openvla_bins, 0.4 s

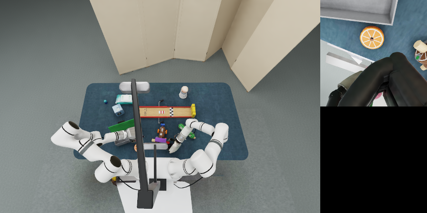R 64 298 1211, -33 -13 93, -14 99 9, 22, tips -17 96 117, -34 121 143, -32 80 87, -42 81 67, -56 83 55. L -171 249 1095, 7 71 71, 91 -34 25, 27, tips -4 95 118, 13 124 145, 18 80 84, 35 78 77, 50 82 63. Camera 1260, -2 -43 -90

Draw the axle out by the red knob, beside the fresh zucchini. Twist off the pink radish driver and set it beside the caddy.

130 132 127 129 144 162 12 128 128 128 128 128 128 128 128 128 128 128 128 128 128 128 79 173 155 126 81 28 24 128 128 128 128 128 128 128 128 128 128 128 128 128 128 128
